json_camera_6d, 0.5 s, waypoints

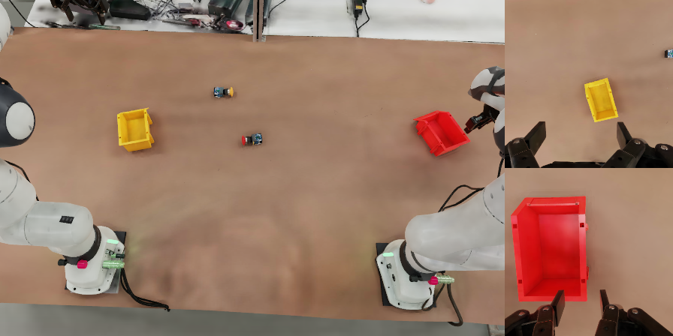R 799 -145 1230, -1 40 92, 92 -35 16, 46. L -482 -430 998, -6 45 89, 100 9 2, 87. Camera 1200, 0 -39 -92
{"right": {"position": [0.799, -0.145, 1.230], "rotation": [-0.386, -0.847, 0.366, 0.922, -0.352, 0.158], "gripper": 0.046}, "left": {"position": [-0.482, -0.430, 0.998], "rotation": [0.076, -0.886, 0.458, 0.996, 0.093, 0.016], "gripper": 0.087}}

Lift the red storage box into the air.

{"right": {"position": [0.796, -0.126, 1.283], "rotation": [-0.380, -0.852, 0.361, 0.925, -0.348, 0.153], "gripper": 0.047}, "left": {"position": [-0.482, -0.430, 0.998], "rotation": [0.076, -0.886, 0.458, 0.996, 0.093, 0.016], "gripper": 0.087}}
